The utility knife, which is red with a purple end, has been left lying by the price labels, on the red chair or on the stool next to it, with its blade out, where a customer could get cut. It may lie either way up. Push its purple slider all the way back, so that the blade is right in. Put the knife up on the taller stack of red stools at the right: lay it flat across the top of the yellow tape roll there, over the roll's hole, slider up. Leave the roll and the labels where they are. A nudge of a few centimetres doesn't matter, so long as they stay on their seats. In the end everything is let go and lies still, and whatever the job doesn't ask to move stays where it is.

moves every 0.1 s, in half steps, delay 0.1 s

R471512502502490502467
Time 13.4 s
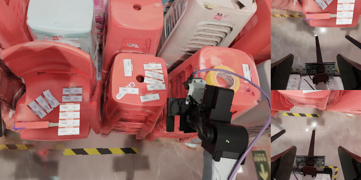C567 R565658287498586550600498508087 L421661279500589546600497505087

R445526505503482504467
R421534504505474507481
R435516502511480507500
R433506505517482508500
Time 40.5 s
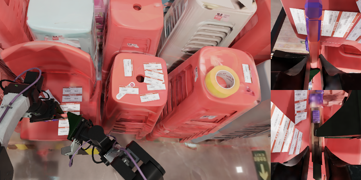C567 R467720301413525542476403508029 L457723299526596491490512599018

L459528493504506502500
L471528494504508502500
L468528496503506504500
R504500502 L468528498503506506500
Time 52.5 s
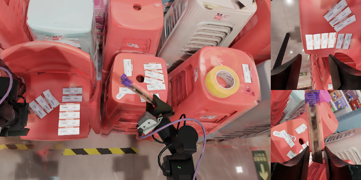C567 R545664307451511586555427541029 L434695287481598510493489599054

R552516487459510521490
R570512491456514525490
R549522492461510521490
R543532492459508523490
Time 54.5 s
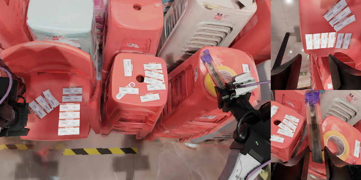C567 R602645315482531593590467528029 L434695287482598510493488599054

R541558493460514541490
R555554499462516542490 L500502498
R541560493463514540490
R526574489463514540490
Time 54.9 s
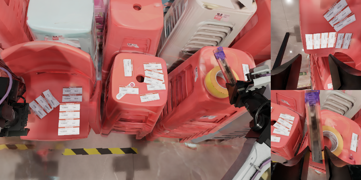C567 R612645318486536592594477524029 L434695287482598510493489599054

R511578489465512536490
R511578491467512534490
R511576491470512532490
R511572489470512528490
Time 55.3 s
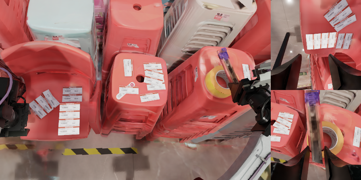C567 R616650320486540591597485521029 L434695287482598510492489599054

R508564487472510527490
R506560487475510525490
R504560486475508525490
R506560487475508525490
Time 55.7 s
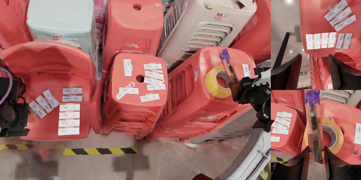C567 R618652321488542590598488518029 L434695287482598510492489599054

R506562489475508525490
R500560484475508525490
R494556481475506523490
R493550479477504523490
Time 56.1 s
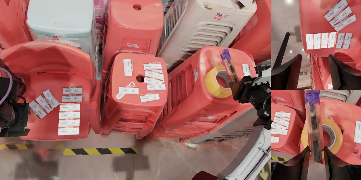C567 R619654322489544589598490517029 L434695287482598510492489599054

R493550479479504521490
R491552479477504521490
R490552481477504521490
R490550481479502521490
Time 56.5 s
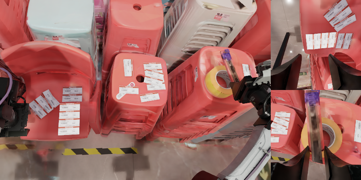C567 R620655322489545589598492516029 L434695287482598510492489599054

R488540480482502518490
R486524482486502512490
R486510486493500507490
R489504493495498505490
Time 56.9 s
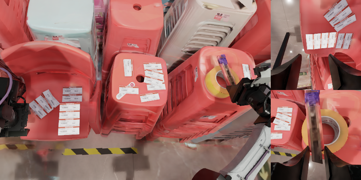C567 R620660320487550585599500515029 L434695287482598510492489599054

R491500495
R494496497
hold
hold
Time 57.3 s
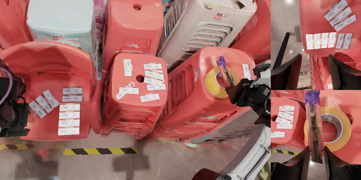C567 R619660319487552585599502515029 L434695287482598510492489599054

hold
hold
hold
hold
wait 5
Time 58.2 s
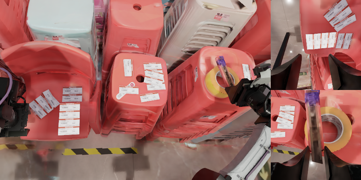C567 R618660319486551585599502515029 L434695287482598510492489599054

hold
R512512504500504498490
R524526505500506498490
R535540509500508498490
R545552508498510498490
R549554510498512498490
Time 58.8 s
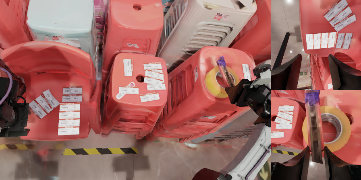C567 R621663319487551585599502514029 L434695287482598510492489599054

R551556513496514498490
R539552509498512498490
R529550506498510498490
R522536503498508498490
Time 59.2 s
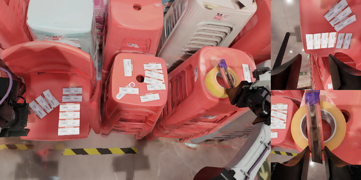C567 R625669321488551585599502512029 L434695287482598510492489599054

R516524500498508498490
R512524498496508499490
R511524495494508499490
R509524495494508501520
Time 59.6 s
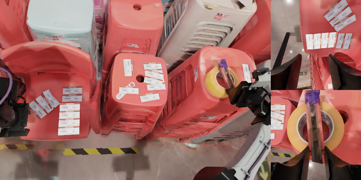C567 R626669322489550586599501512029 L434695287482598510492489599054

R509524495494508501520
R510500469494508501523
R510476441492508503507
R507466416492508503500
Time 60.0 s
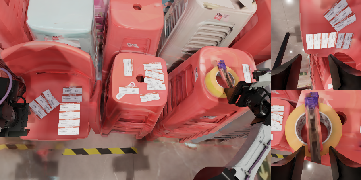C567 R628669321491549587599500511053 L434695287482598510492489599054

R502458405492506501500
R491450414
R477448443501494496500
R471448456503492494500
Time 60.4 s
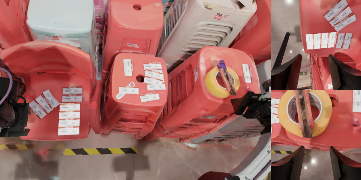C567 R632669309495554584600504504053 L434695287482598510492489599054

R473446460505490495500
R475444460507490495500
R477440463509490493500
R474440468509490493500
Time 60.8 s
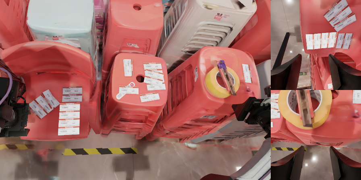C567 R633669304494556583600505504053 L434695287482598510492489599054

R471440474511490493500
R471440474511490493500
R471440474511492493500
R471444476509492493500
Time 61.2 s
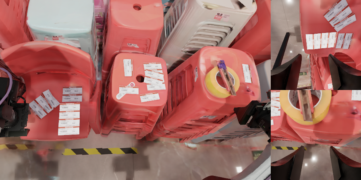C567 R633667301494555583600504504053 L434695287482598510492489599054

R472448482509492495500
R471452488509490495500
R473454490509492495500
R473454492509492495500
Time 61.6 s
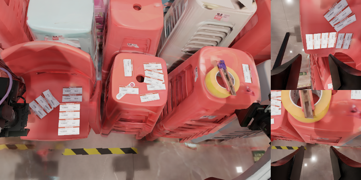C567 R633667299494555583600504505053 L434695287482598510492489599054

R475454493509492495500
R475452493509492495500
R479456493507494495500
R482468496507496495500
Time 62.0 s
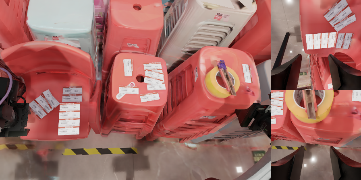C567 R631663299493553584600502507053 L434695287482598510492489599054

R490486497
R498504500
R502514500
R504516501
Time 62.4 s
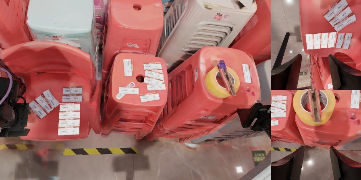C567 R629659298493551586600500508053 L434695287482598510492489599054

R504516501
R504516502
R504516502
R504514502
R506512503
R506508503
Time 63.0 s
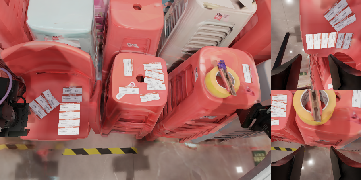C567 R629660298492551585600501508053 L434695287482598510492489599054

R506506503
R506506503
R506508503
R506506503
R504504502
hold
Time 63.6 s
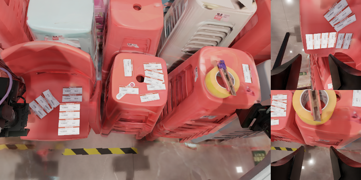C567 R629661298492552585600502508053 L434695287482598510492489599054

hold
hold
hold
hold
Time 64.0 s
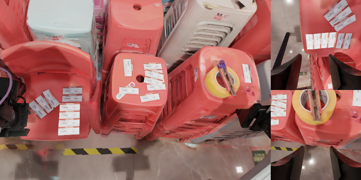C567 R629661298492552585600502508053 L434695287482598510492489599054

hold
hold
hold
hold
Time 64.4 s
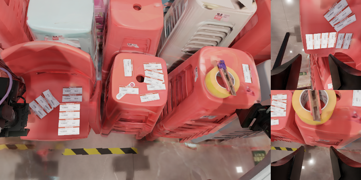C567 R629661298492552585600501508053 L434695287482598510492489599054

done
